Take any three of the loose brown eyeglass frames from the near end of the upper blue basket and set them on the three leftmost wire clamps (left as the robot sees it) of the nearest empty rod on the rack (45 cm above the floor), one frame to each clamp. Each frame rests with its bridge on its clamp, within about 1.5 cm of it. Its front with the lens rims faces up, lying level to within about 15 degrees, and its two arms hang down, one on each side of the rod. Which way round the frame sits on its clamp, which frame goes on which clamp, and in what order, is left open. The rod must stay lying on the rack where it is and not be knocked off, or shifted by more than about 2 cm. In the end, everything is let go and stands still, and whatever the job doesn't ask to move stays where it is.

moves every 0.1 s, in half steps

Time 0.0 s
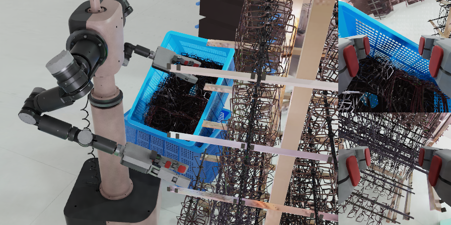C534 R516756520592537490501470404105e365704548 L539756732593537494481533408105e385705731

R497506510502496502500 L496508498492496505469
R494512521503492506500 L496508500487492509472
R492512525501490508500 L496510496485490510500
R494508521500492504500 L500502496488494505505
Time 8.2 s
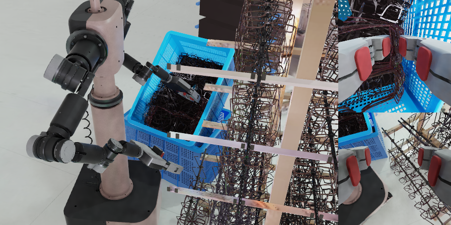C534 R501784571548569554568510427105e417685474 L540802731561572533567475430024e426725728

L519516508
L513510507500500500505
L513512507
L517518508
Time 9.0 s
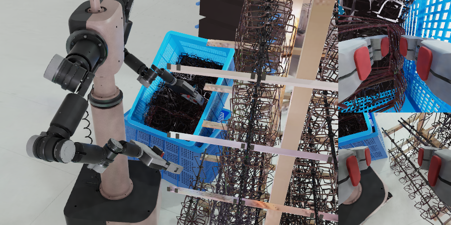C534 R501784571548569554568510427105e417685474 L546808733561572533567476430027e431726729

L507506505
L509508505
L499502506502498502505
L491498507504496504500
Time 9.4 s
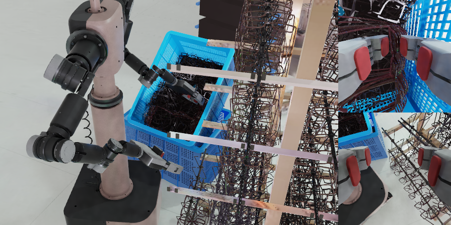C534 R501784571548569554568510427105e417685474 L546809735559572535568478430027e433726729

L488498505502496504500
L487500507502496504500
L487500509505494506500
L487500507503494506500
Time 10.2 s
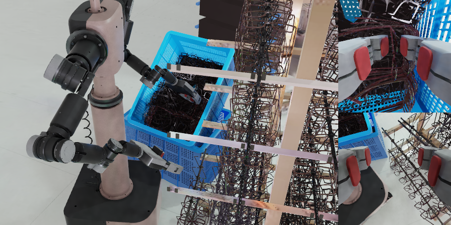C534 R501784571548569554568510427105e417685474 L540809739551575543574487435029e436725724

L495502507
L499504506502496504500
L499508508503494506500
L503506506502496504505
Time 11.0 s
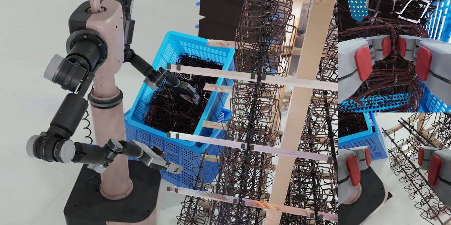C534 R501784571548569554568510427105e417685474 L540811741545575548579492439026e442724722

L504502504502498502505
L502504504
L504504502500498502500
L500502504
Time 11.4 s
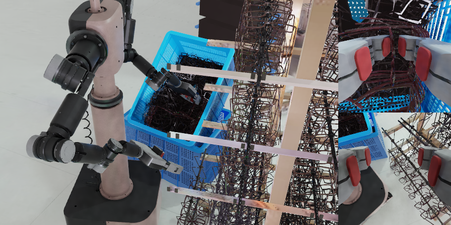C534 R501784571548569554568510427105e417685474 L540812742543575549579494439025e445724722

L502502504
L502504502502498502500
L500502502
L502502502e513500509
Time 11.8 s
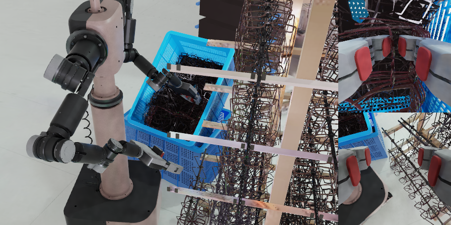C534 R501784571548569554568510427105e417685474 L540813743542575550580495440024e446723721

L502504504e513500511
L502504504500498502500
hold
L504500502
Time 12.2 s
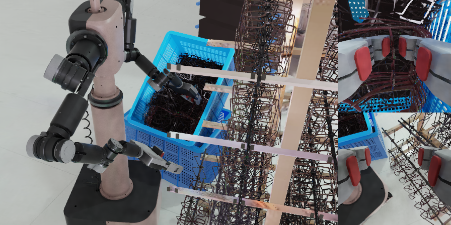C534 R501784571548569554568510427105e417685474 L541813743541576551581496441024e449723722

L502504502502498502500
L500502502502498502505
hold
hold
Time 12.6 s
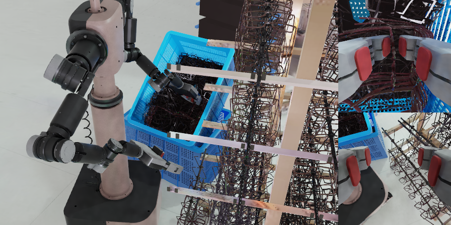C534 R501784571548569554568510427105e417685474 L541814744540575552581498441024e450723722

hold
hold
hold
hold
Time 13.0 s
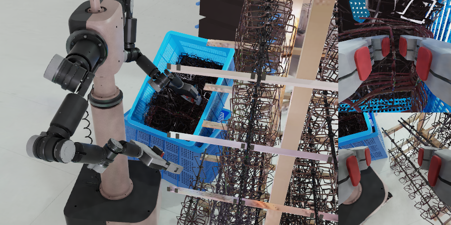C534 R501784571548569554568510427105e417685474 L541814744540575552581498441024e450723722

hold
hold
hold
hold
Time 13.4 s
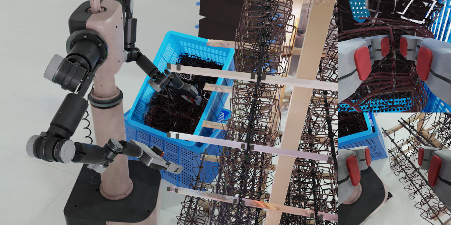C534 R501784571548569554568510427105e417685474 L541814744540575552581498442028e450723722

hold
hold
L500500500500500500505
hold
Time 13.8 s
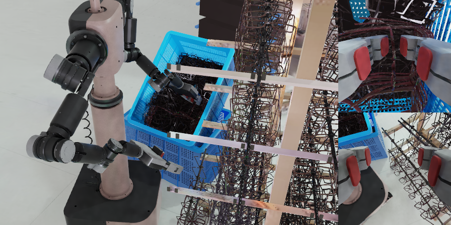C534 R501784571548569554568510427105e417685474 L541814744540575552581498442029e450723722

hold
hold
hold
hold
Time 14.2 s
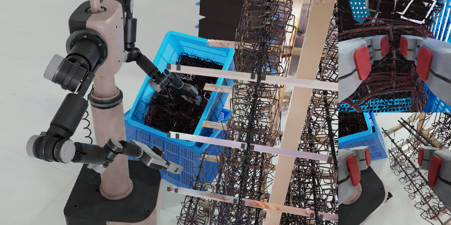C534 R501784571548569554568510427105e417685474 L541814744540575552581498442028e450723722

hold
hold
hold
hold
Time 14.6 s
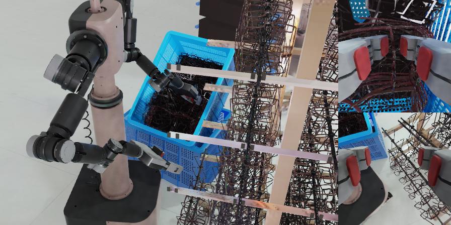C534 R501784571548569554568510427105e417685474 L541814744540575552581498442028e450723722

hold
hold
hold
hold
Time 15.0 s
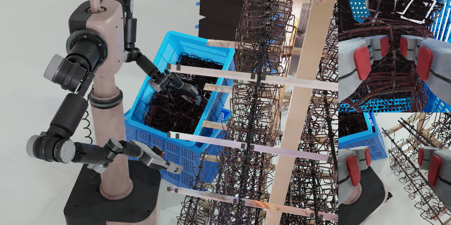C534 R501784571548569554568510427105e417685474 L541814744540575552581498442029e450723722

hold
hold
hold
hold
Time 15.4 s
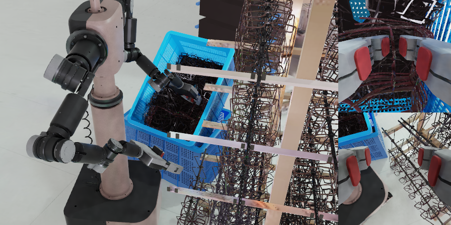C534 R501784571548569554568510427105e417685474 L541814744540575552581498442028e450723722

hold
hold
hold
hold
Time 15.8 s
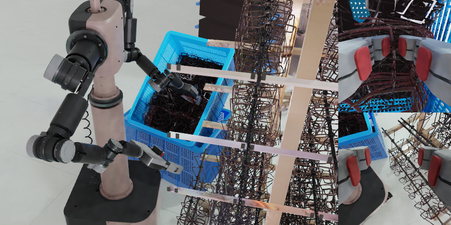C534 R501784571548569554568510427105e417685474 L541814744540575552581498442024e450723722

hold
hold
hold
hold
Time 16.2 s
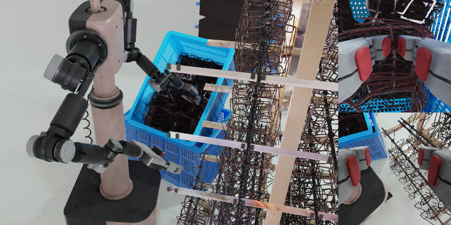C534 R501784571548569554568510427105e417685474 L541814744540575552581498442022e450723722

L500500500500500500506
hold
hold
hold
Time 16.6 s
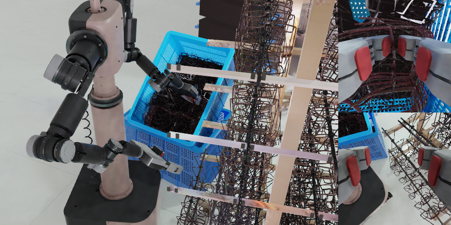C534 R501784571548569554568510427105e417685474 L541814744540575552581498442023e450723722

hold
hold
hold
hold
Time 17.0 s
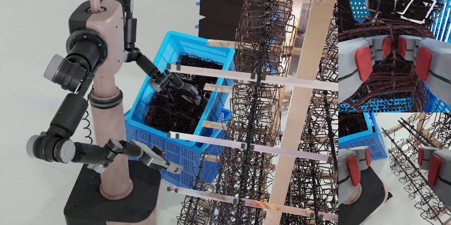C534 R501784571548569554568510427105e417685474 L541814744540575552581498442025e450723722

hold
hold
hold
hold
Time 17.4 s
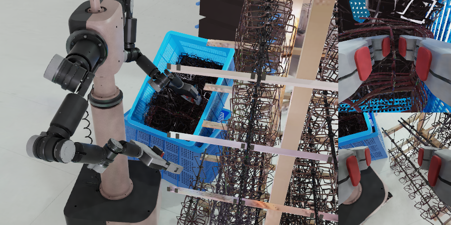C534 R501784571548569554568510427105e417685474 L541814744540575552581498442024e450723722

hold
hold
hold
hold
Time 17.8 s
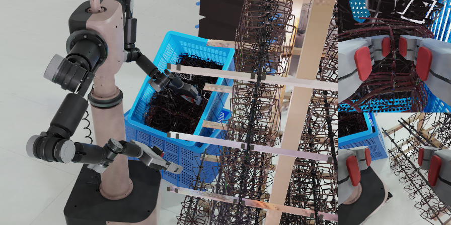C534 R501784571548569554568510427105e417685474 L541814744540575552581498442025e450723722

hold
hold
hold
hold
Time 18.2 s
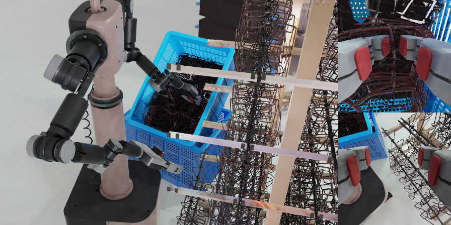C534 R501784571548569554568510427105e417685474 L541814744540575552581498442027e450723722

hold
hold
hold
hold
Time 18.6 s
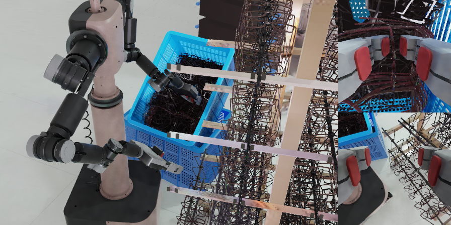C534 R501784571548569554568510427105e417685474 L541814744540575552581498442025e450723722

hold
hold
hold
hold
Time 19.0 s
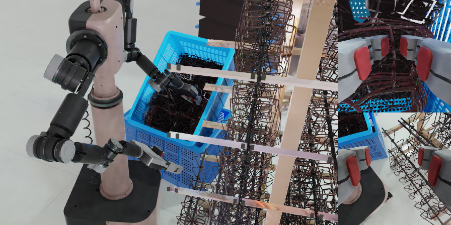C534 R501784571548569554568510427105e417685474 L541814744540575552581498442026e450723722

hold
hold
R500500498500498500460 L500500500500500500487
R500500500500498500460 L500500500500500500485
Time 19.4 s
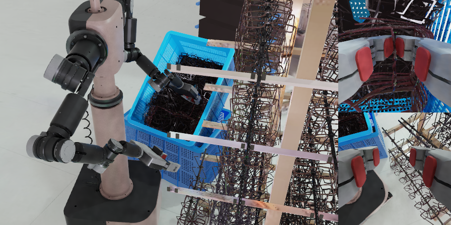C534 R501785571548569555568511427065e417685474 L541814744540575552581498441008e450723722

R502500500500500500488
R500500500500500500495 L500500500500500500509
R500500498500500500508
hold
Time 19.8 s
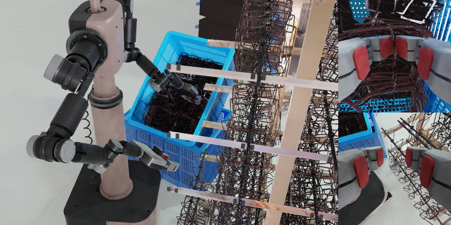C534 R501784571548569554568510427052e417685474 L541814744540575552581498441010e450723722

L500500500500500500506
hold
hold
hold
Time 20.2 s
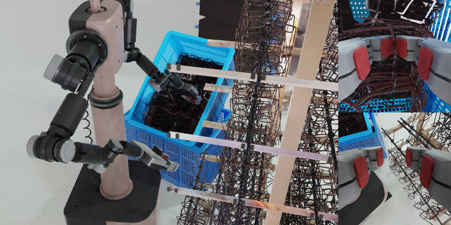C534 R501784571548569554568510427052e417685474 L541814744540575552581498442010e450723722

hold
R500500500500500500505
hold
hold
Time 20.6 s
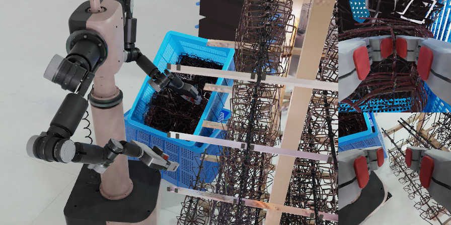C534 R501784571548569555568510427051e417685474 L541814744540575552581498442010e450723722

hold
R500500502500500500505
hold
hold
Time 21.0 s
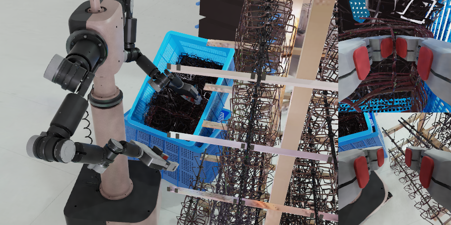C534 R501785571548569555568511427051e417685474 L541814744540575552581498442010e450723722

hold
R500500500500500500505
hold
hold
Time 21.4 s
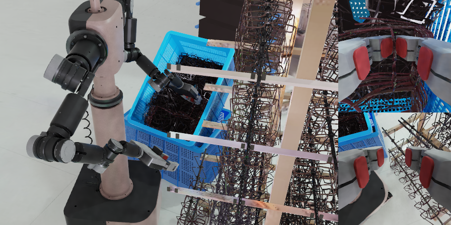C534 R501785571548569555568511427051e417685474 L541814744540575552581498442010e450723722

hold
R500500500500500500505
hold
hold
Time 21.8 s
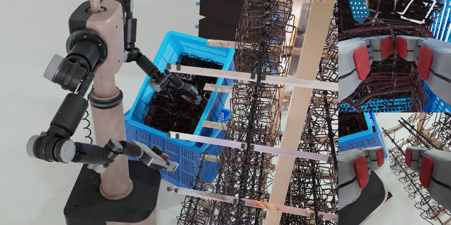C534 R501785571548569555568511427051e417685474 L541814744540575552581498442010e450723722

hold
R500500500500500500505
hold
hold
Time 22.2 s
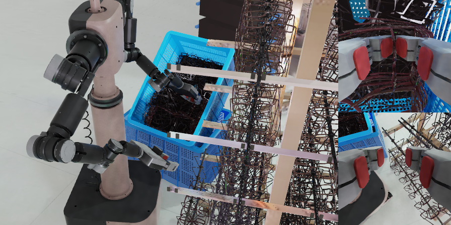C534 R501785571548569555568511427052e417685474 L541814744540575552581498442010e450723722

hold
R500500500500500500505
hold
hold
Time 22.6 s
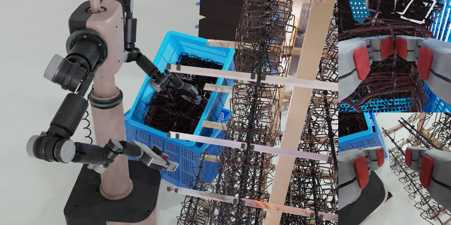C534 R501785571548569555568511427052e417685474 L541814744540575552581498442010e450723722

hold
hold
hold
hold
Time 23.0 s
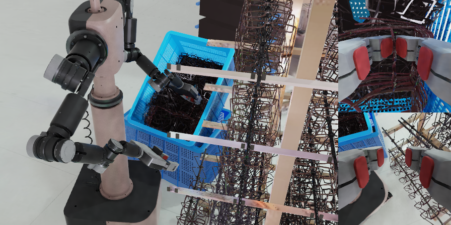C534 R501785571548569555568511427051e417685474 L541814744540575552581498442010e450723722

hold
hold
hold
hold
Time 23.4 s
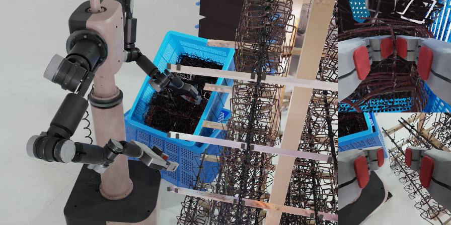C534 R501785571548569555568511427053e417685474 L541814744540575552581498442010e450723722

R500500500500500500505
hold
hold
hold
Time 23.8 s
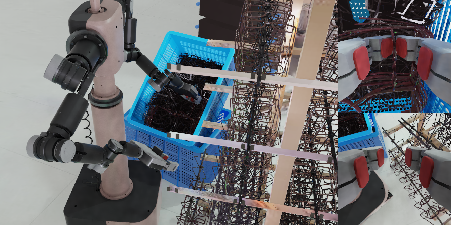C534 R501785571548569555568511427053e417685474 L541814744540575552581498442010e450723721

R498500504500498500505 L497490494
R497500508500494498500 L493480489
R497498512500494498500 L490478485
R497498512500496498500 L490478485
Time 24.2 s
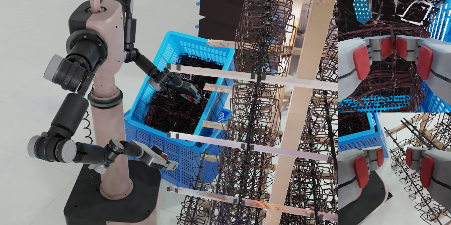C534 R500784573546568556570510430054e418686474 L539810742539575552582498442010e448723720

R497498510500496498505 L491480487
R497500506 L495486490
R499498508500496498500 L495486490e499502508
R497498512502494498500 L491480487498502500500e497504508
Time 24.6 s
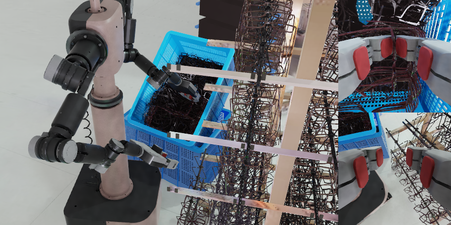C534 R500784575546568558572509432055e419686474 L538806739540576552581497442010e447723719

R499498512502494498500 L492478483
R497498510500494498500 L492480483498502500500
R497498510500494498500 L492480485498502502500
R497498512500494498500 L492482483494502505500
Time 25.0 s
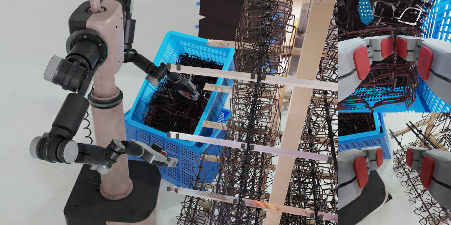C534 R499784577544567559575508435055e419687474 L536802737540576551581498441010e446723719

R497498512500494498500 L492484481492504505500
R497496514502494498500 L492484481492506503500e497504512
R497496514502494496500 L490484479494506503500e501504512
R497498508500496498505 L494488484496504502500
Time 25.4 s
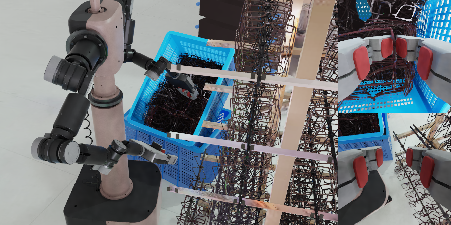C534 R498783580543566562579507439055e420688475 L534798731539580545578496438010e445724720

R497500508500496498500 L496492484492506505500
R497498514500494498500 L494490478491508507500
R497498514500494498500 L494488477491508507500
R497496514502494496505 L493488475489508507500
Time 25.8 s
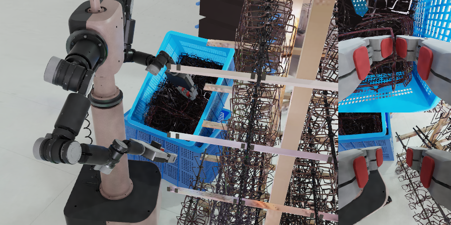C534 R498783583541565564581506442055e421688475 L532796727537585537575496434010e445724720

R497498508 L496494484492504505500
R499498508500496500500 L497494486492504505500
R497498512500494498500e514500501 L494492478489508507500e510502515
R497498514500492498505 L494490477487510507500e512500517
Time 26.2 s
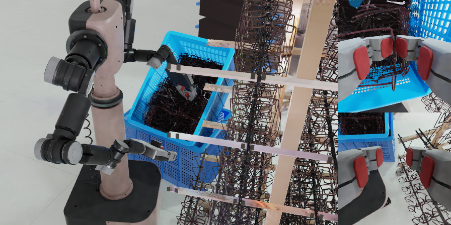C534 R497783585539564566584505446055e422689476 L531794722534590528571495430010e447724721

R497498514500494498500 L494490478489510507500
R499498508 L499494486492506505500
R497498508502496498500 L499494486492506505500
R497498512502492498505 L494492478489508507500
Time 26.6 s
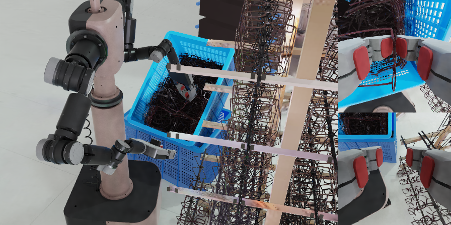C534 R497782587538563567585504448056e423690476 L530793719532593520568493427010e448723722

R495498515500492498500 L494490477489508507500
R497498514500494496500 L496490476489510507500
R499498510 L498494484492506505500
R499498508500496500500 L499494486492504503500
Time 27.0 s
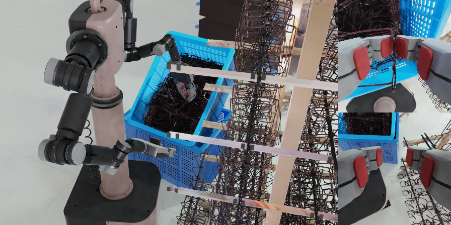C534 R496782590536563569588502452054e424691477 L529791714528596511563490423010e452723722

R497498512500494498500 L494492478488508505500
R497496514502494496500e501510506 L494490477487510507500
R497498514502494498500 L496490476487510507500
R499498508 L499494486492504505500
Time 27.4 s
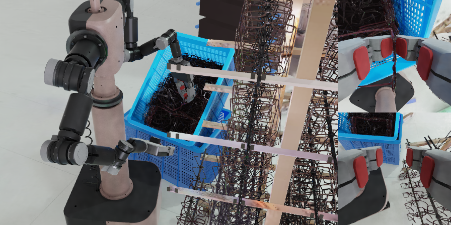C534 R495782593534562571590501456055e426691478 L527790709523597500559486420010e455722722

R499498508500496498500 L497494486492504505500
R497498512500494498500 L494492478488508505500
R497496514500494498500 L496492478488510505500
R497496514500494496505e497514508 L496492476488510505500
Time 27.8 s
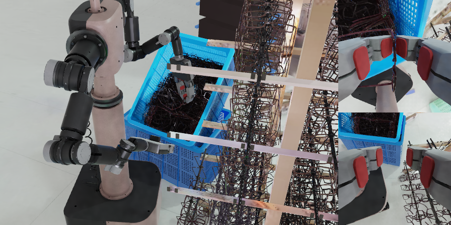C534 R494781595532562572591500459056e428691478 L526788705519598492555482418010e457721722

R499498510e491516509 L497494486492504503500
R503500508500494496500 L497494486492504503500
R497498512502492498500 L494492478488508503500
R497498514502494498500 L493490475486508501500
